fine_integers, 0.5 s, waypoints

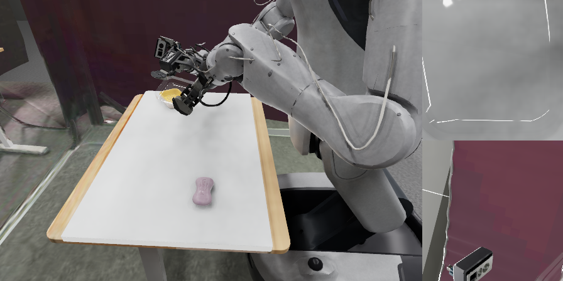R 475 -130 268, 62 70 35, 27 23 -94, 120. L 353 11 202, 55 -47 -69, -39 -87 29, 105. Camera 247 705 544, 5 -81 -58, -100 -6 0
47453,-13006,26821,-11713,4156,-6778,11969,35300,1146,20188,25263,-3841,9228,10548

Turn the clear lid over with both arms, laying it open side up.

45852,-20080,27754,-15802,2014,-9324,12024,28657,2275,7296,26467,-9348,8986,7592
